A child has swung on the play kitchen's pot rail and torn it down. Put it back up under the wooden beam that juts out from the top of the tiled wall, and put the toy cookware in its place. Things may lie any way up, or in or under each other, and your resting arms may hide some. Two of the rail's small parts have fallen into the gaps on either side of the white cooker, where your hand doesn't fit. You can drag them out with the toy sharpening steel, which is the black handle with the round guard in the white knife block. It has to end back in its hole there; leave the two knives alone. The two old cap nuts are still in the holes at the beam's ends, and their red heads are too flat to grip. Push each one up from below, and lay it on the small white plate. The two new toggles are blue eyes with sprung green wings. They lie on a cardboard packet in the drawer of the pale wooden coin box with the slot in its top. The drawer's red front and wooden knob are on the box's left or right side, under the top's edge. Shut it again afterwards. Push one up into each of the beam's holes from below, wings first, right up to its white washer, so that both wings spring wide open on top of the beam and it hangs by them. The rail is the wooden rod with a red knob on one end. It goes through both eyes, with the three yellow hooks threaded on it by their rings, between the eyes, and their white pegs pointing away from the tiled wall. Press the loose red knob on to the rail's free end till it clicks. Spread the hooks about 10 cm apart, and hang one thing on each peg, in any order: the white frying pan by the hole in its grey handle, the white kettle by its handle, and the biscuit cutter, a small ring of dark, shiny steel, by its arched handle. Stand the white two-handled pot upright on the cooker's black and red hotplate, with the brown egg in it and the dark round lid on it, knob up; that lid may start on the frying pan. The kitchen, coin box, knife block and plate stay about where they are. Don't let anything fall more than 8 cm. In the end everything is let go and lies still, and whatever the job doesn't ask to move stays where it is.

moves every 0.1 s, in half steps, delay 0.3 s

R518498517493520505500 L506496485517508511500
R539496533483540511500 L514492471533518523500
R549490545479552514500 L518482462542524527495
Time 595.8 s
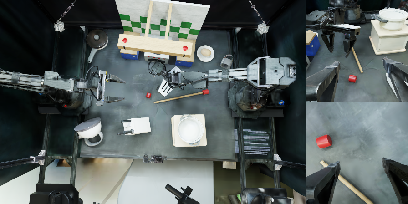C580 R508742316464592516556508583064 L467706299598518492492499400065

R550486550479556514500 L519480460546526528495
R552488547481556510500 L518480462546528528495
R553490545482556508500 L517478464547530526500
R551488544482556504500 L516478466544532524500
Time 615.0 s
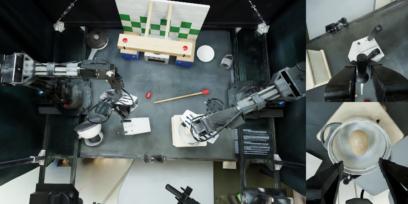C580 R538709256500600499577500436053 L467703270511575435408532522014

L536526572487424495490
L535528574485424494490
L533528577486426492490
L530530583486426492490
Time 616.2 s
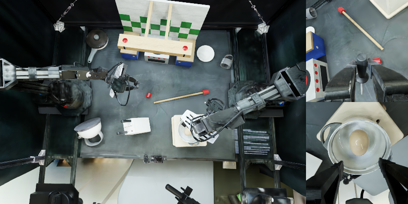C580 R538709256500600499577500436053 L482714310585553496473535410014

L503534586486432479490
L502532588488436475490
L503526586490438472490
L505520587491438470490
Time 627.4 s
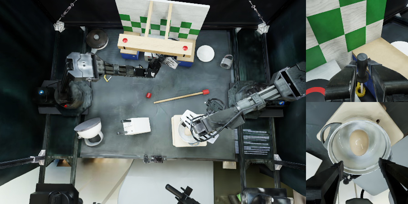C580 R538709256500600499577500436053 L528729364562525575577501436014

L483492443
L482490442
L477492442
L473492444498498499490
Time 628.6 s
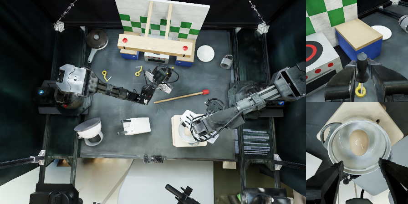C580 R538709256500600499577500436053 L519729333562524574576501436014

L492500502
L492498507
L493496508
L492496507
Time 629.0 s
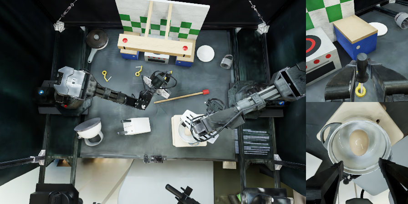C580 R538709256500600499577500436053 L517730328563525574576501435014

L493494508
L492496507
L493494508
L493496508
L493494505
L491498509
L493496508
L492496507
L492496507
R490476547513486498500 L495460504499498497490
R483454593526474494500 L499422502498500495490
R479438623533472493500 L506420506488496473490
R478434632536472492500 L509434512478490456490
R482432629537472491495 L508474514474488452490
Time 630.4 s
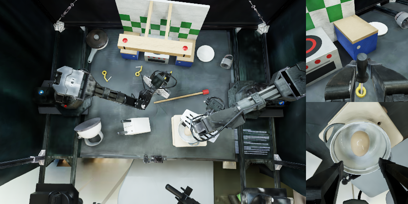C580 R538707259500600503581501442054 L517727329562525574576502435014

R483430627537470491495 L508494514474488452490
R482428629537472491494 L510498515474488452490
R482426629535474490500 L515496515475490450490
R482424629536474488500 L515494515473490449490
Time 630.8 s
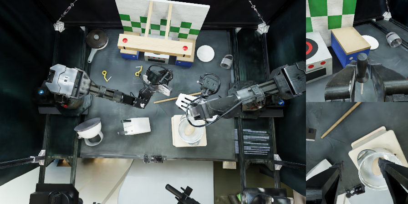C580 R535695281502597523592507461051 L519719328564520574576474441014

R482424629538474489500 L514494517473492449490
R486428622536476488495 L512494516475492450490
R486428618534480489495 L511496517475492450490
R487438600530484491500 L510496515475492450490
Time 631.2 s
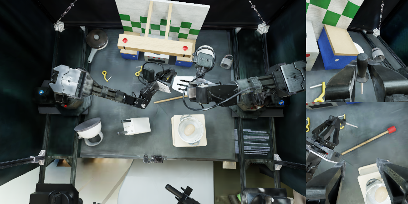C580 R532682302501590543598506483047 L521718329565512575565440454014

R487446586526486494500 L510496515475494450490
R491458566521490495500 L509496516475494450490
R493466555516492495500 L508496518475494450490
R494482536511498497500 L508496518475496450490
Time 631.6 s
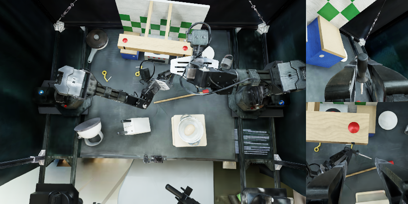C580 R530670321500581558600501499043 L523717330564505576542415470014

R497492521507500499500 L507496515475496450490
R500494509 L507498517475496450490
R502492505502500501500 L507496517475498450490
R502494505 L507496517475498450490
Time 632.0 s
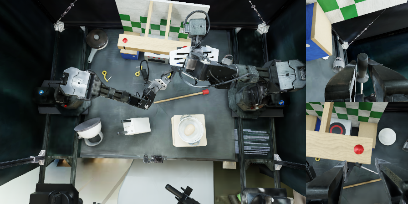C580 R528665328499577564600498505043 L525716331563497578507401490014

R503494506 L506496519475498450490
R502496505 L505496516476500448490
R502496505 L504494518476500448490
R503494506 L504496518476500448490
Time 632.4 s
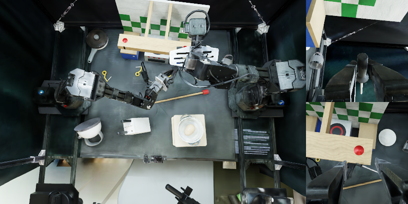C580 R528665328498577564600498505043 L526715332560491579479402505014

R502496505 L503496520476500448490
R503494506 L504496518476500448490
R502496505 L504496518476502448490
R503494506 L501496519476502448490
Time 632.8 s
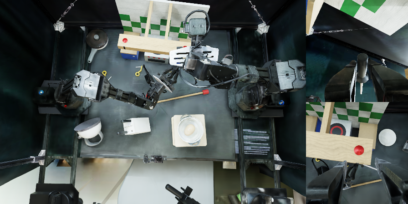C580 R528665328498577564600498505043 L527714332557485581448417522014

R501496507 L500496521476502448490
R503494506 L500496521474502447490
R502494505 L501496519474502447490
R502494505 L501494519476502448490
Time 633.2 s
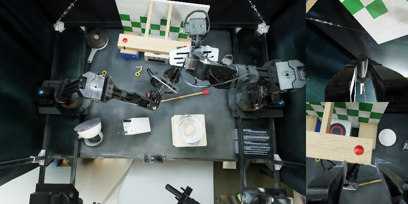C580 R529665328498577564600498505043 L528714334553480583423447536014

R502494508 L500494521478502449490
R502494508 L498494520479502455490
R502494508 L498490520483502461490
R502494505 L496470516489500474490
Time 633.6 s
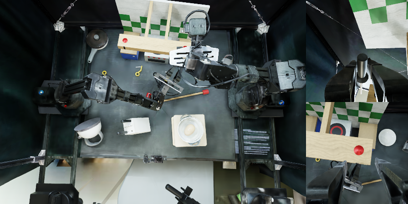C580 R529665328498577564600498505043 L529713334549477584413477544014

R502494505 L494452515494500485490
R502494505 L493456517498498492490
R502494505 L492462514498498492490
R502494505 L497480510
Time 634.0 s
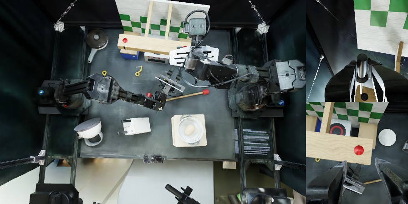C580 R529665328498577564600498505043 L530712335546476585412497547014

R502496505 L501490503499500497490
R502496505 L501488503
R503496504 L500488504
R502496505 L499488502
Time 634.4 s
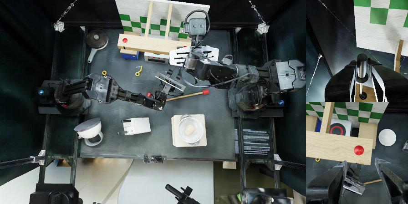C580 R529665328498577564600498505043 L530710335546476586412499547014

R502496505 L499490502
R500498504 L499490502
R502496505 L499490502
R502496505 L499490502
R502496505 L499490502
R502496505 L499490502
R500498504 L498490504
R503496504 L498490504
L498492504
L498490504
R503498504 L498492504
R503498504 L498492504
L498492504
L498490504
L498492504
L493484508
L489476512
L486474513
L486480513
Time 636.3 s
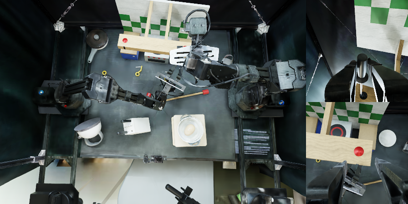C580 R529665328498576565600498505043 L530709335546476585412499547014

L489488512
L492494511
L492494510
L492490510
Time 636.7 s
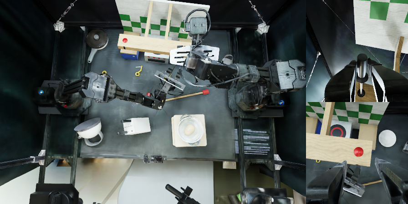C580 R529664329498576565600498505043 L529706336546475585412501548014

L494480511
L499472506499498497490
L499468506
L497466505
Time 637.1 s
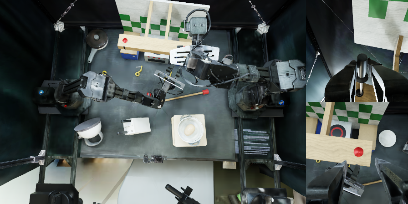C580 R529664329498576565600498505043 L528704336546475585412501548014

L497460505
L498458504
L497466505
L497478505
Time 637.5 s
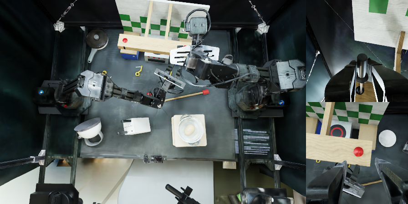C580 R529664329498576565600498505043 L528700336546476585412500548014

L500498500500498500490
L503510495501500503490
L504510493
L503508495
